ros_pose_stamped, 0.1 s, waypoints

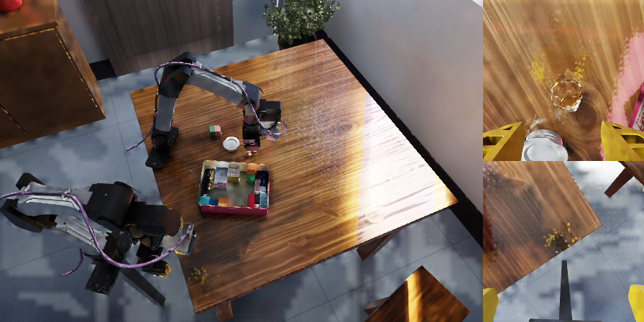R 255 -215 262, 34 2 -94, 6 -100 0, 93. L 350 297 69, 5 1 -100, 23 -97 0, 54. Camera 495 -430 1084, -14 53 -84, 97 24 -1
right_pose: {position: {x: 0.2554, y: -0.2148, z: 0.2623}, orientation: {x: -0.985, y: -0.030, z: -0.172, w: 0.005}}
right_gripper: {position: 0.0926}
left_pose: {position: {x: 0.3503, y: 0.2973, z: 0.0692}, orientation: {x: -0.993, y: -0.116, z: -0.024, w: 0.004}}
left_gripper: {position: 0.0537}

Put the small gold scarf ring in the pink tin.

right_pose: {position: {x: 0.2556, y: -0.2142, z: 0.2620}, orientation: {x: -0.985, y: -0.031, z: -0.171, w: 0.006}}
right_gripper: {position: 0.0930}
left_pose: {position: {x: 0.3556, y: 0.2953, z: 0.0443}, orientation: {x: -0.981, y: -0.194, z: -0.032, w: 0.006}}
left_gripper: {position: 0.0541}
